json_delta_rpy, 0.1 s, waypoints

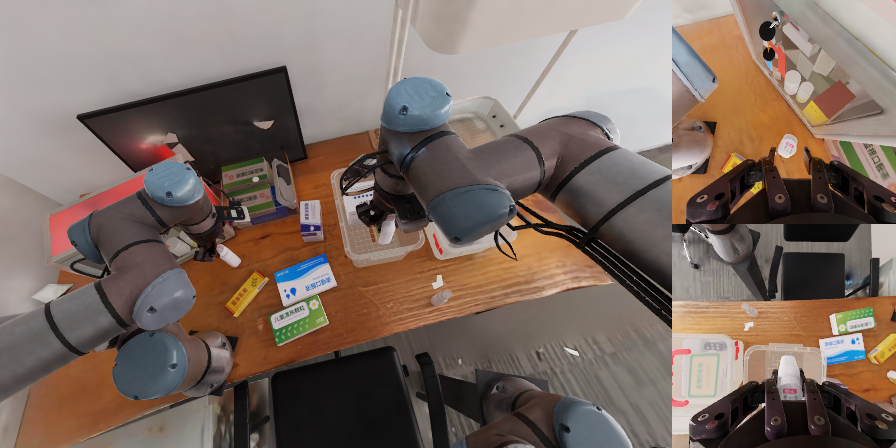R 338 -43 239, 0 0 -100, -34 94 0, 33. L 282 389 129, 0 23 -97, 100 2 1, 46. Camera 73 1 755, 44 11 -89, 14 -99 -6

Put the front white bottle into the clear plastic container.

{"right": {"position": {"x": 18.7, "y": 0.4, "z": -78.5}, "rotation": {"roll": 0.0, "pitch": 0.0, "yaw": -1.5}, "grip": 0.00}, "left": {"position": {"x": 0.3, "y": 0.2, "z": 0.2}, "rotation": {"roll": -0.1, "pitch": 0.0, "yaw": -0.1}, "grip": 0.53}}
